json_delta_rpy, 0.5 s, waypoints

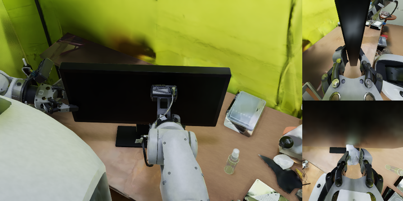R 470 -96 152, 72 25 -65, 31 -95 -2, 32. L 430 176 184, 27 -94 -19, -96 -28 -1, 31. Camera -44 -228 863, 62 22 -76, 33 -94 0

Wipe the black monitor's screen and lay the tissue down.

{"right": {"position": {"x": 27.9, "y": -79.2, "z": 2.1}, "rotation": {"roll": -1.0, "pitch": -0.8, "yaw": -1.2}, "grip": 0.21}, "left": {"position": {"x": 0.5, "y": -0.2, "z": 0.0}, "rotation": {"roll": 0.1, "pitch": -0.1, "yaw": 0.0}, "grip": 0.20}}
